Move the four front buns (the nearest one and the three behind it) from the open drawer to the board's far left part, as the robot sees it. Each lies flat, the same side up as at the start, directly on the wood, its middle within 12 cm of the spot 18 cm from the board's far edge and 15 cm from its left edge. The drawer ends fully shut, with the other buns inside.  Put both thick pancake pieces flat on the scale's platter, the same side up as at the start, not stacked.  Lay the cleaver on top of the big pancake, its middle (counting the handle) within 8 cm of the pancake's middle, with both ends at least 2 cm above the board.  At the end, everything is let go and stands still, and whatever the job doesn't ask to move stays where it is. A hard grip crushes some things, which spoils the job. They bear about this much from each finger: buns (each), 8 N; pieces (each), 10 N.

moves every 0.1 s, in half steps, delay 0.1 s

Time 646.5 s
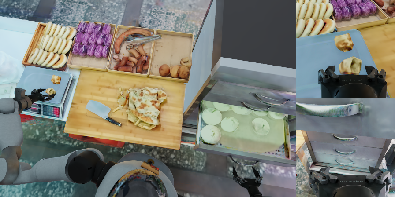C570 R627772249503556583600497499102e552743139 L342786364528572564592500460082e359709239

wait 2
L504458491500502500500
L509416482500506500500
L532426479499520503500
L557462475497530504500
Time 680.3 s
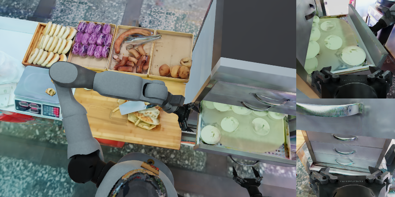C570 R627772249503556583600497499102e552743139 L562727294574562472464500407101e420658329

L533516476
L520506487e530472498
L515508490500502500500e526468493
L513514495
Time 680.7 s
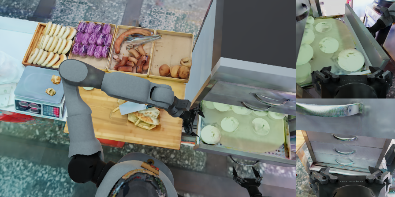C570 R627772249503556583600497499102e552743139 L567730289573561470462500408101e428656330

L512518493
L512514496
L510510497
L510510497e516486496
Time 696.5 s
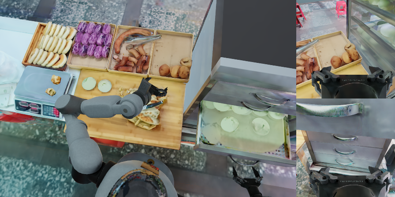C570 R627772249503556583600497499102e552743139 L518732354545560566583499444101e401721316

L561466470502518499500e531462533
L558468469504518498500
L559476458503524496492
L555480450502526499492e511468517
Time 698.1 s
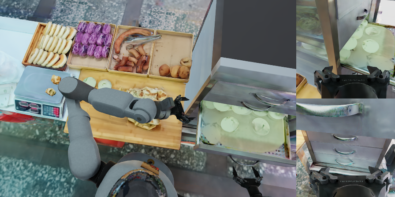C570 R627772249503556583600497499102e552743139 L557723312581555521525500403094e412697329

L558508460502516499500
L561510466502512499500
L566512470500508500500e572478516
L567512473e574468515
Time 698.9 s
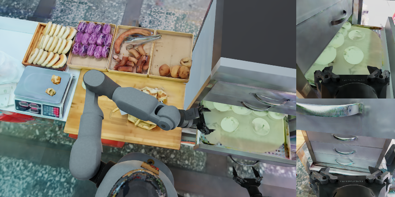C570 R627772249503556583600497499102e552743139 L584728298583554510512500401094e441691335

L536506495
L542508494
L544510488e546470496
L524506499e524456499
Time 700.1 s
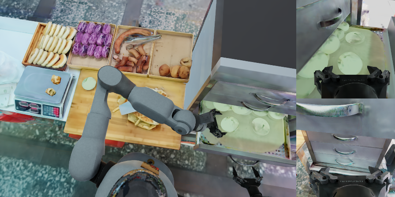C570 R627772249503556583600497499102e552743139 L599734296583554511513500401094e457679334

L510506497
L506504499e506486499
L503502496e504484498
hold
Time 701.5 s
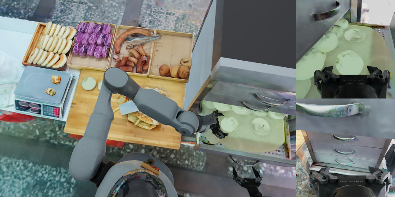C570 R627772249503556583600497499102e552743139 L603740295583554510512500401094e462680333

L507512501
L507510501
L508512502
L510510502
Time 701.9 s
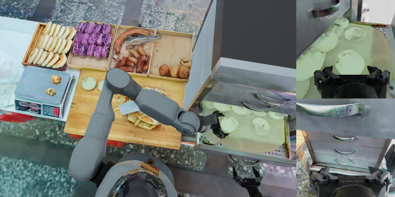C570 R627772249503556583600497499102e552743139 L605742296583554510512500401094e464681333

L505508502
L503504501500502500484
L500502500500502500484
L499502503500500500488
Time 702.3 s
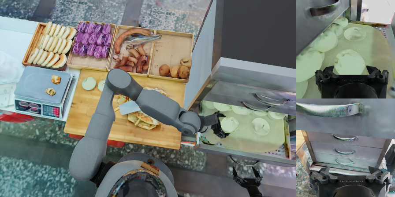C570 R627772249503556583600497499102e552743139 L606743296583554510512500401085e464682333

hold
hold
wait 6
L500500500500500500505
L500500500500500500505
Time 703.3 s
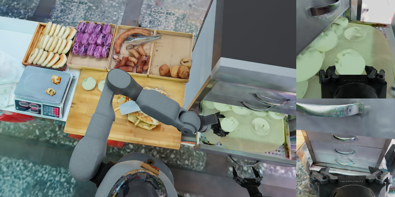C570 R627772249503556583600497499102e552743139 L606744296583554510512500401079e464682333

L500500500500500500496
L499498498500500500493
L499498498500500500494
hold
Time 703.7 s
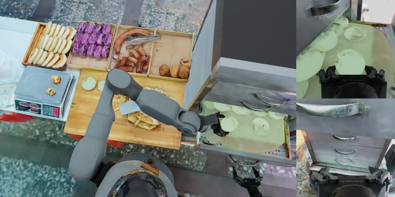C570 R627772249503556583600497499102e552743139 L606744296583554510512500401078e464682333

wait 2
L499480498
L499462498
L495434503
L487420505
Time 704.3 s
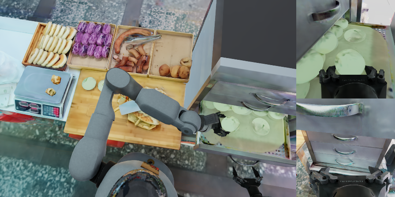C570 R627772249503556583600497499102e552743139 L605739296583555509512499401078e463679333

L488426507
L490442503
L494472501
L500486500
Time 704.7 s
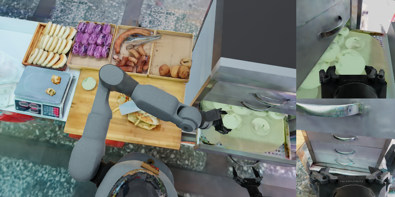C570 R627772249503556583600497499102e552743139 L603727297583555510512500401078e460674333

hold
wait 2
L478498505
L456496507
L438496510
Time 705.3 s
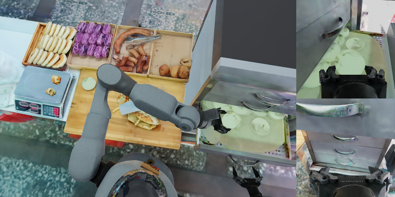C570 R627772249503556583600497499102e552743139 L600726298583554510512500401078e456673334

L431498507
Re504488491 L428498509e426482501
Re505486488 L427498507e425482499
L428498509
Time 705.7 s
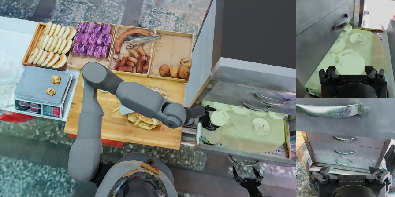C570 R627772249503556583600497498102e553742138 L586725301583554510512500401078e442672335

L428500509
L429502511
L430504512
L431506514
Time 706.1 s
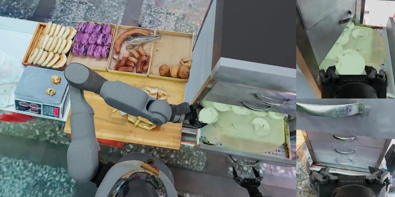C570 R627772249503556583600497499102e553742137 L573725303584554510512500401078e427671334

Re505486488 L430508517500498500500e420496477
Re505486488 L432510520e419496471
L433510519
L433512522
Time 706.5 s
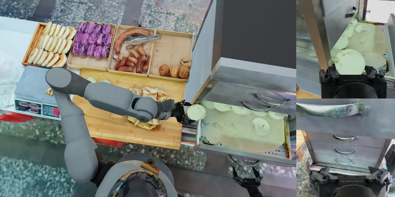C570 R627772249503556583600497499102e554740136 L558726308583554511513500401078e408672328

L432514525501498502500
L434516526
L437518526500498500500
Re505486488 L437522531
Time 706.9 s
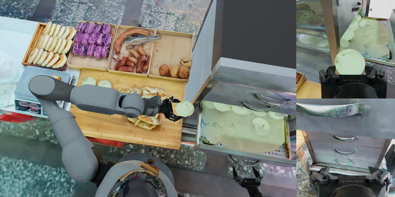C570 R627772249503556583600497499102e554740136 L544729313583554512514500401078e392675320

Re507484487 L436524529498496501500
L437524531
L439524530500496500500
L439526534
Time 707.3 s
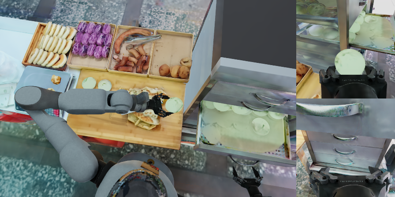C570 R627772249503556583600497499102e554738135 L532733320583554514516501401077e379679309

L441524534498496501500
L440524536
Re506486490 L440524536500496500500
Re508484489 L438526537
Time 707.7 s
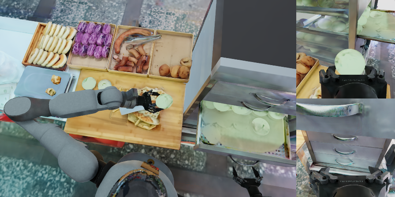C570 R627772249503556583600497499102e554738135 L521737326583554515518501402077e371682299

L439524534497496499500
L438524537497494499500
L440524536500492500500
L436526534500492500500
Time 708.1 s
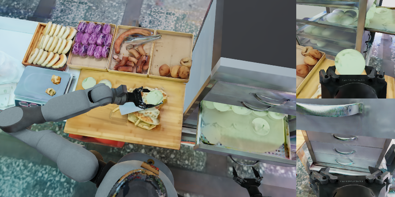C570 R627772249503556583600497499102e555736133 L507742334582554518521500402077e364685287

L437526531498494501500
R504486495502498499500e510482488 L435528532498492501500
R508472489503496501500e515478485 L436526529500490500500
R514468484 L434528526500488500500
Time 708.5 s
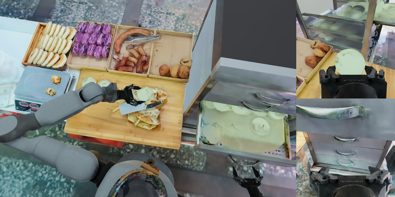C570 R627770249501555583600498500102e556735132 L495747340581554522526500403077e359686277

R519454481504496500500 L436528525500488500500e487484455
R519440476507494501500 L433528524497486499500e489478458
R526436473506494499500 L433528522498486501500
R525436475506494499500e528464485 L433528519500484500500
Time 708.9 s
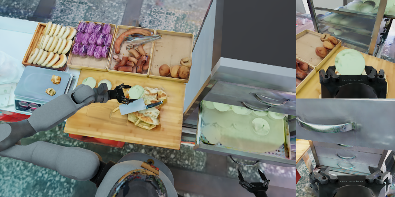C570 R629760245497552585600499504102e560731131 L482752345579554529535500406077e357685267

R524432476506494499500e532458483 L434530517500482500500
R523436474504492500500 L431530516498482501500
R520432483504494500500 L431530514500480500500
R519430490504494500500 L431530514500478500500e497474461
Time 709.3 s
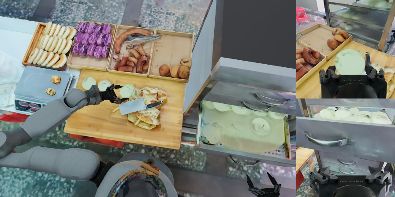C570 R633747241492548587600499510102e565725129 L468757349575554539546500411077e355683258

R517428493506494499500e534450487 L432534509498478501500e498472467
R516428501506494499500e535440484 L434530508500478500500
R511434503502494499500 L431530507500474500500
R508432507503494501500 L432532504498474501500
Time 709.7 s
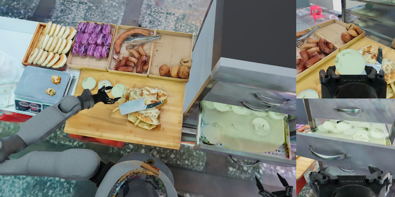C570 R635733240488544589599498515102e572717127 L455763352567554551560501420077e355679250

R510432515504494500500 L436530502499474498500
R511432521504494498500e539446497 L435532501499474498500e502478478
R512438535501492497500e550432501 L432534500498472501500e502476483
R513452543496492497500 L433532502498472501500
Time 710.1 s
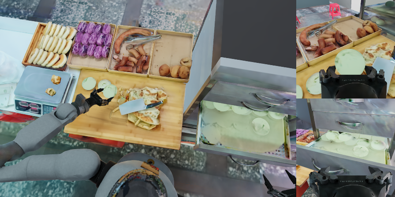C570 R637719244483542589598498520102e580710128 L441769354556554563575500434077e355677244

R517464554494490497500 L436530500499472498500
R521472561492488498500e575446535 L435532501500472500500
R521484566491488496500e576440541 L433532502500472500500
R524496567488490495500 L433530502499474498500e502488499
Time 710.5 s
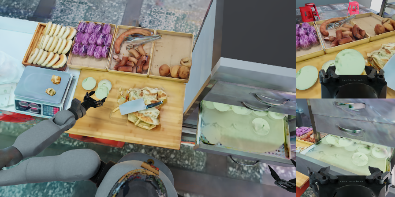C570 R639712254478545586596498526102e592701133 L429774355544554572585500448077e355675241

R522500567489490497500 L431530502500474500500e501488506
R522498567489488497500 L430534501498472501500
R522502567489488497500 L432534500498472501500
R523504569488488495500 L434532503500474500500
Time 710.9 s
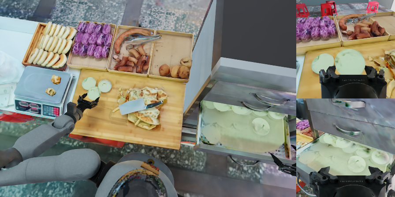C570 R644712269472553580594497535102e607692145 L414781356526554580595500469077e355674241

R524506567488490495500 L434532503500474500500
R520522559488488495500 L438540503500478500500e498504526
R516540552486486496500 L445546502500480500500e497506538
R515548546485486497500 L444552500498480501500
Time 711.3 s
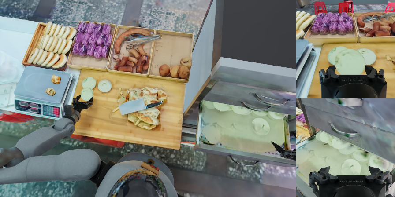C570 R647715282467561572590496544102e618686159 L401788357512554583599500486077e355677243

R511550533487488498500 L460554501498486501500
R508550519491492496500 L477550503
R506548508492494498500 L485544501
R502526504 L488526499500498500500
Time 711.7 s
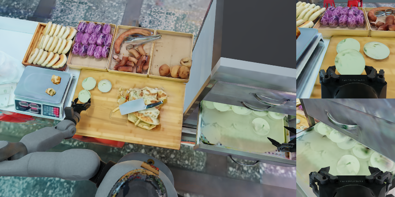C570 R649725288463567564586498551102e623683169 L394798358506554584600500493077e355680251

R500520504 L496522500e502502530
R499520507 L498522501e503504535
R497522506497498499500 L495524498
R495518507 L492520498
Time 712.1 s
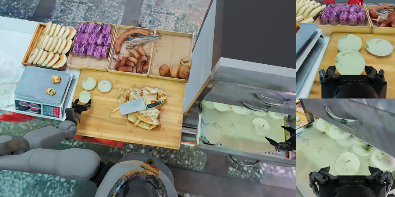C570 R649729289463568563585498552102e624683171 L393802358505554584600500494077e355681257

R497514506 L496516502
R497512504 L498514501
R497510504 L498512501
R497510506 L497512499
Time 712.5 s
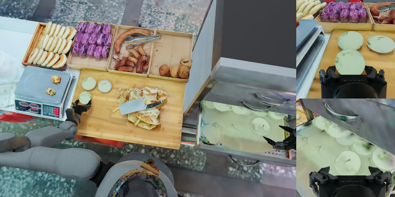C570 R649732290463569562585498553102e624683172 L393806358505554584600500494077e355682260

R497512506 L498510501e500512496
R497510504 L497508499e499514489
R498504501 L497504499
hold
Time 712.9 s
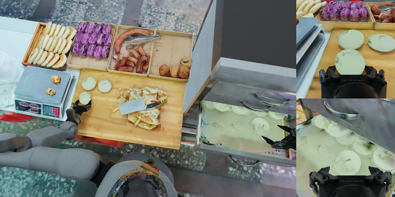C570 R648733290463569562585498553102e624683173 L393807358505554584600500495077e355684260

hold
hold
R492514506
R488526511
R488528507
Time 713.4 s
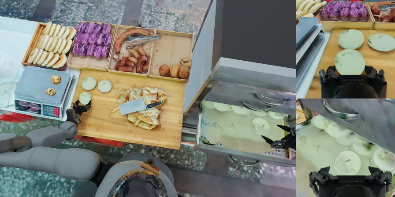C570 R648735291463569563585498553102e624683173 L393807358505554584600500494077e355684260

R490522507
R493518508
R492518506
R494514506
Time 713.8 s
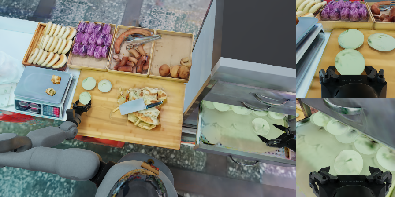C570 R646739293463569562585498553102e624683173 L393807358505554584600500494077e355684260

R494512506
R494512506
R496512505
R496512505
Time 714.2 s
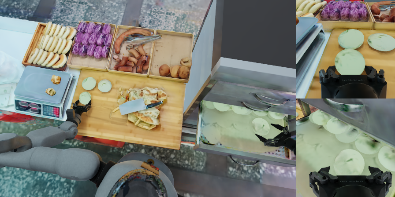C570 R645741294463569562585498553102e624683174 L393807358505554584600500494077e355684260

R496508505
R496504502500498500481
R500502500500500500481
R502502499498500501485
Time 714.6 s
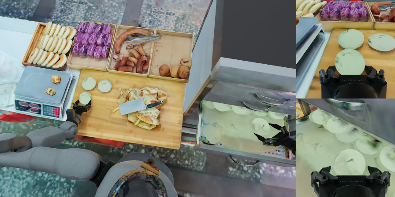C570 R644742295462569562585498553092e625683174 L393807358505554584600500494077e355684260

hold
hold
hold
hold
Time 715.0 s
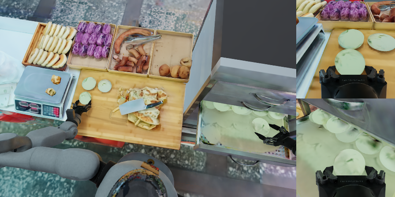C570 R645742295462569562585499553083e625683175 L393807358505554584600500494077e355684260

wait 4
R500502500500500500505
R498502501500500500505
R500500500500500500496
R501496502502500499493
R501496502502500499494
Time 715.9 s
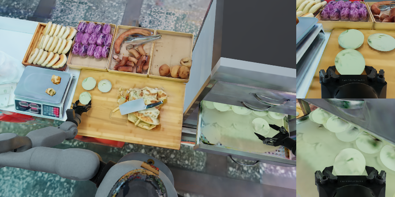C570 R645743295462569561585499553084e625683175 L393807358505554584600500494077e355684260

hold
hold
hold
R482486500 L500500500500500500525
R465474498 L500500500500500500525
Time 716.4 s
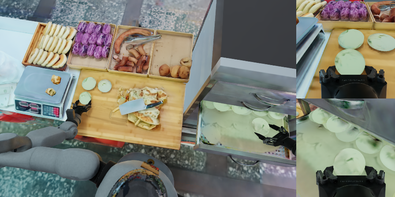C570 R644743294462569562585499553082e624683174 L393807358505554584600500494080e355684260

R446474497 L500500500500500500518
R435486496 L500500500500500500505
R427494495 L499478494e496494462
R427496495 L499456485e494482438
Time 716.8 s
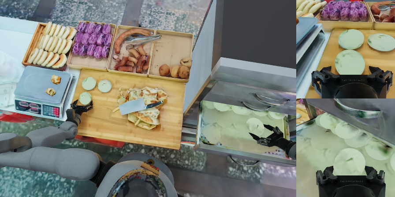C570 R634740294463569562585499553082e622684168 L392807358505554584600500494101e355684258

R436498495 L510438481502502499500
R445500495 L526432482501506497500
R451502497 L528430481501508497500
R465506498 L544440486503514496500
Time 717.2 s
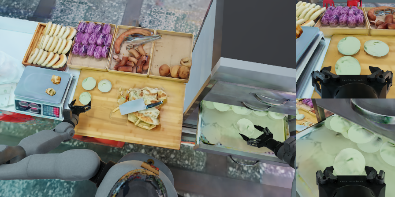C570 R622740293463569562585498553082e620685164 L394795354507554584600500492101e355678246

R477512499 L560452489504520495500e503466485
R485518497 L565456490504522495500e504468495
R489514497 L541470492502514499500
R495506498 L544470493501514497500
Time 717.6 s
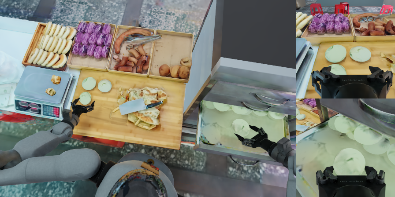C570 R618742293463569562585498553082e619685162 L404785351519552584598498479101e356672241

L556466491503518496500
L563458491504522495500
L544472493503514496500
R499502498500500500520 L540472495504514498500
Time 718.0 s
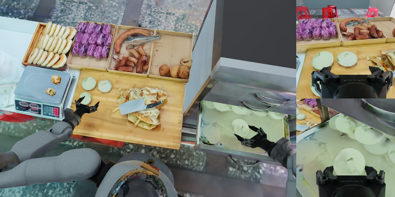C570 R617742293462569562585498553082e619685162 L415779350531549581594496467101e356669238

R499502498500500500520 L553466490503520496500e503478505
R499502498498500501515 L562458490504524495500e504476507
L544472493503516496500
R503498496 L545472495503516496500
